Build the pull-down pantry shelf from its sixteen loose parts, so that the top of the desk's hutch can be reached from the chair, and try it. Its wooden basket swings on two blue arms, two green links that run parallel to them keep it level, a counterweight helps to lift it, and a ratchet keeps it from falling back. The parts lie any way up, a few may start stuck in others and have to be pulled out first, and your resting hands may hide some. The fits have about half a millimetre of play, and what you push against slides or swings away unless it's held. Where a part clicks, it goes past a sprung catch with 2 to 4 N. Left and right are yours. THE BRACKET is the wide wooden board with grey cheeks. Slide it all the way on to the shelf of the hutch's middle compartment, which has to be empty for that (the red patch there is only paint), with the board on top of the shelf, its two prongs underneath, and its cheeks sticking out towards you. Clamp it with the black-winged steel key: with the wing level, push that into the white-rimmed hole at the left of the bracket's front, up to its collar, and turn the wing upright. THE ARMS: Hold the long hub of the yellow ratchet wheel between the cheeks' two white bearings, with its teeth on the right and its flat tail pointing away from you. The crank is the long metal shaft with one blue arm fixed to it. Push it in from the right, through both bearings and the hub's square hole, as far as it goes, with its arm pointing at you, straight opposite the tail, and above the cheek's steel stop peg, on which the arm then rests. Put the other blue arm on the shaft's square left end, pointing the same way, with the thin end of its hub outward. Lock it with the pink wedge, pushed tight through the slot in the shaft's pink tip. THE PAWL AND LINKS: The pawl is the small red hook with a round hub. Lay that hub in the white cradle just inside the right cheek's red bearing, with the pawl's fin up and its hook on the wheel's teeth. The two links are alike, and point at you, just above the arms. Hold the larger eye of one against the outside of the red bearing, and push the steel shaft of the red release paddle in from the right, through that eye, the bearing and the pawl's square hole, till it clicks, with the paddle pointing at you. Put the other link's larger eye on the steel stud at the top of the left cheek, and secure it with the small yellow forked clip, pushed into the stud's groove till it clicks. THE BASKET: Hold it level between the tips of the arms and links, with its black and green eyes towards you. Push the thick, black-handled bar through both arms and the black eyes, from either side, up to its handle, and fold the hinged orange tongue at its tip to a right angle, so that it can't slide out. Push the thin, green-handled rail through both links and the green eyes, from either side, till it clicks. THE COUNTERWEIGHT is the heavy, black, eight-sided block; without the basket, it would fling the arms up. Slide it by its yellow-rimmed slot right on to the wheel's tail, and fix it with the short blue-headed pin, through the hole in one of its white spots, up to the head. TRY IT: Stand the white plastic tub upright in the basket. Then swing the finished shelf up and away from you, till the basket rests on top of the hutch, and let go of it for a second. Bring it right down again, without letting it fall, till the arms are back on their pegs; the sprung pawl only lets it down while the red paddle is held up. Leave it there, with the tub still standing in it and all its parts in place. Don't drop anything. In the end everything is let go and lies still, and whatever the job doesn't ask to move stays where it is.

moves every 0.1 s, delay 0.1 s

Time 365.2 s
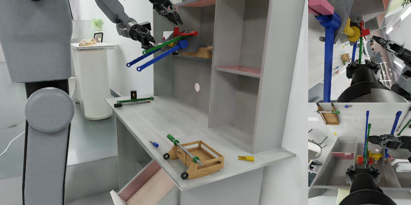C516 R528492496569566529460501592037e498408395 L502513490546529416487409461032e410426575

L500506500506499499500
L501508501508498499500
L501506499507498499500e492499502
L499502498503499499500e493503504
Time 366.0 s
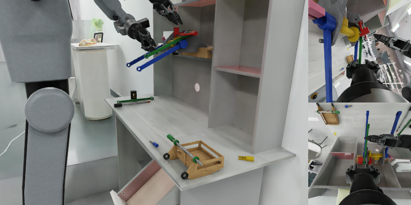C516 R528492496569566529460501592037e498408395 L503517490550537422487414450032e407424575

hold
L496498505
L493496510
L496496508
L497497505
L496497505
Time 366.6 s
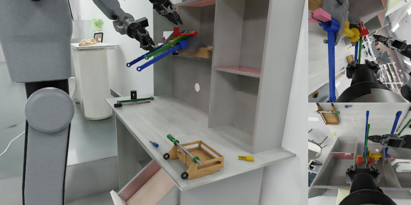C516 R528492496569566529460501592037e498408395 L501515493550538422486414450032e404424575

L499498501
L501500496e498505503
L502500493e500506503
L501501493
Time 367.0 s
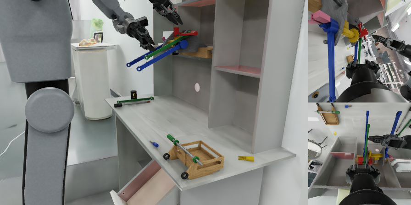C516 R528492496569566529460501592037e498408395 L502515493550538422486414450032e403424576

L502500493
L502501495
L501500498
L500501500
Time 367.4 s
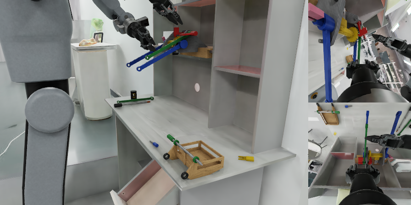C516 R528492496569566529460501592037e498408395 L502515490550537422486414450032e403425576

L500500500
hold
L493496510
L487491520
L486487527
L486486528501500500500
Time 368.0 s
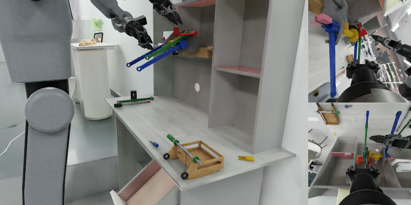C516 R528492496569566529460501592037e498408395 L498512497549538421486414450032e396424577

L488487531503498501489
L490487533505497501489
L491489529505498501492
L493494531505497501500
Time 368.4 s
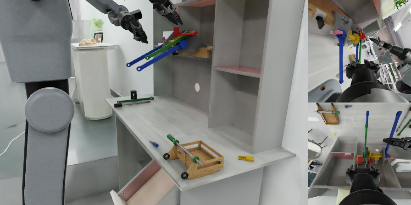C516 R528492496569566529460501592037e498408395 L493507509550543425489417446022e383421576

L493499535507496501500
L492501537508496501500e489478486
L492505535507496502500e497474483
L492511536508495502500
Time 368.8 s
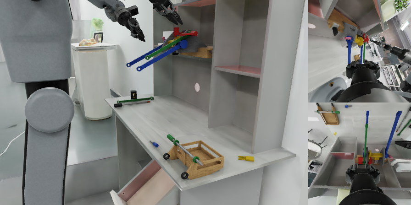C516 R528492496569566529460501592037e498408395 L490507521552550431493422438021e378417573

L492513536508495502500
L496507522505497501500e505485489
L496508522505498501500e510482488
L493513529508497502500
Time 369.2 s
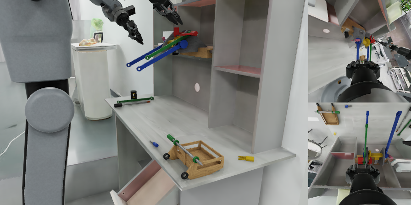C516 R528492496569566529460501592037e498408395 L487511532555557439497428431021e377411569

L492515535509495503500
L496508522505497501500
L497511521505497501500e508491493
L495517527507496502500e511490493
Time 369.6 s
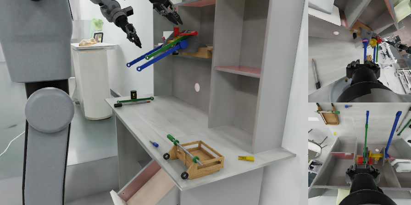C516 R528492496569566529460501592037e498408395 L485517544556565448503436423021e378408566

L493521531509496503500
L495514520505497502500
L496515517505497501500
L496523522507497501500
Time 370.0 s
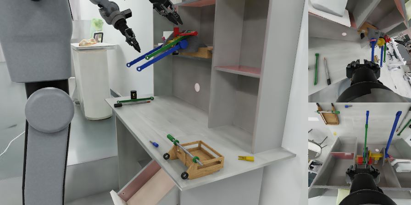C516 R528492496569566529460501592037e498408395 L483524554557571458508444418021e381406565

L494529523507496503500
L497518515505497502500
L498518514505498501500
L497526518506497501500
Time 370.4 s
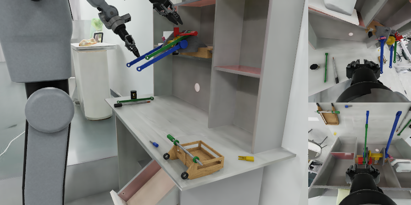C516 R528492496569566529460501592037e498408395 L482533561556575466513452413021e383408567

L495531520506496502500
L497519513504497502500
L498519512504498501500
L499525517506498501500e503514511
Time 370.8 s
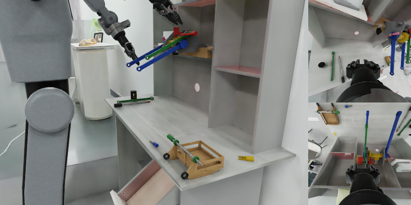C516 R528492496569566529460501592037e498408395 L481543568556579475517459410021e386411569

L495532520506497502500e503517513
L499518513504497501500
L498518514504497501500
L499524518505498501500
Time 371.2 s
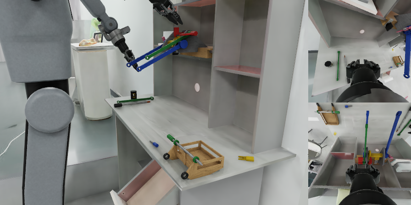C516 R528492496569566529460501592037e498408395 L480553574556581483521466408021e388416573

L495531521506497502500
L498518515504498501500
L497517515504498501500e500513507
L497523522505497501500e501517509
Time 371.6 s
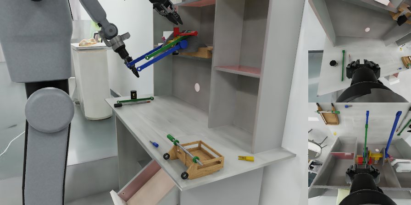C516 R528492496569566529460501592037e498408395 L478562581554583489524472407021e391421576

L495528523505496502500
L498517516504498501500
L498516517504499501500
L496522523506497501500
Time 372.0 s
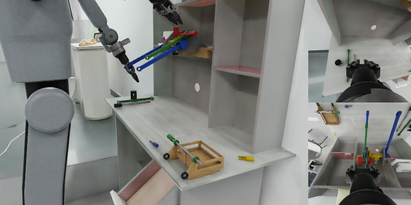C516 R528492496569566529460501592037e498408395 L477571588553585496528479406021e393427579

L494527527506496501500
L496517516503498501500
L498517518504498501500
L499521521505498501500e503519507
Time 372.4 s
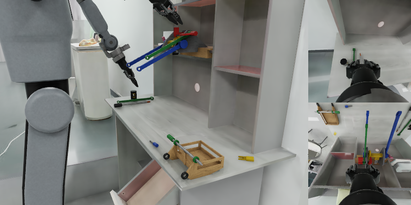C516 R528492496569566529460501592037e498408395 L476580597552585505532486406021e396433581

L495524521504498502500e503521507
L497517517503498501500
L502514512503499500500
L503513509
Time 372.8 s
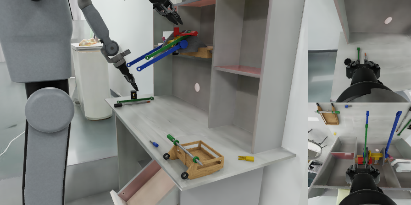C516 R528492496569566529460501592037e498408395 L475588603550586510534491406021e398439583

L502512507501499501500
L503509507
L502507505
L501506505501499500500
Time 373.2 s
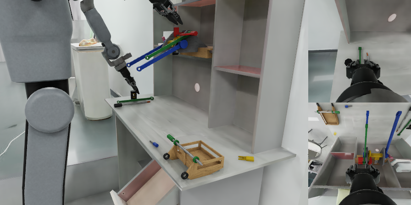C516 R528492496569566529460501592037e498408395 L476592605550586511534492406021e401443583

L502506505
L502506504
L502506505501500500500
L501504503
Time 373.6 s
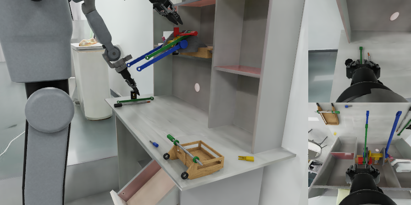C516 R528492496569566529460501592037e498408395 L476595607549586512535493407021e403445584

L501501502
hold
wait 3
L504507501501499500500
L508513502502499501500
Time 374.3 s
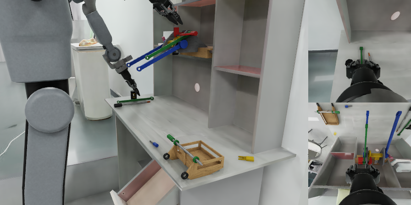C516 R528492496569566529460501592037e498408395 L477596607550586513535494407021e404446584

L506510501
L506507503
L505508504501499500500
L505508503
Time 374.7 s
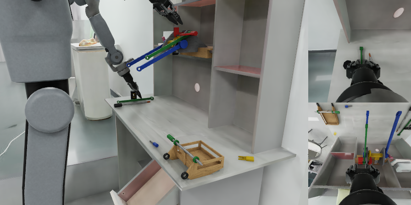C516 R528492496569566529460501592037e498408395 L480601608549586515536495407021e409450583

L503505502
L502504502
L503505502
L504506501
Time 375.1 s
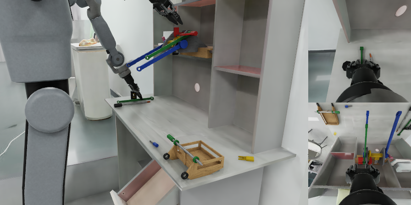C516 R528492496569566529460501592037e498408395 L481603608548586515536496407021e411452583

L504506502
L503503501501500500479
L500501501501500500479
L499501499500500500489
